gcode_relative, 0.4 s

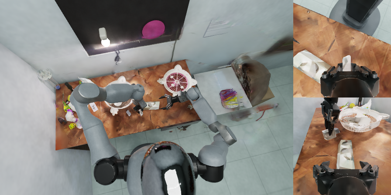R 445 -61 63, -2 81 -58, 100 0 -2, 90. L 375 98 71, -20 -4 -98, -55 83 7, 24. Camera 48 44 1239, 36 0 -93, -4 -100 -2

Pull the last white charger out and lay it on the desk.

T1 G91 G1 X0.9 Y-21.7 Z30.8 A-0.1 B-0.1 C-0.1 S90.3
T2 G91 G1 X-35.0 Y35.8 Z-40.1 A0.6 B-3.1 C-0.6 S0.0
